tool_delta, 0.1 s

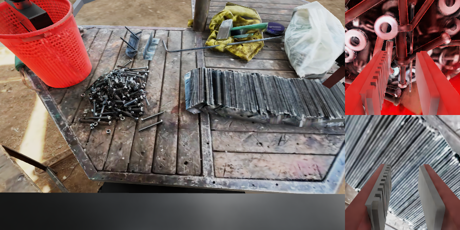R 382 277 283, -1 100 1, -83 0 -56, 20. L -373 355 465, 0 100 4, -76 -2 65, 20. Base. Head 0 57. Camera 417, 0 84 55, 100 -1 0

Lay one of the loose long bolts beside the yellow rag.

R500500500500500500498 L500500500500500500501 B500500500 E500499
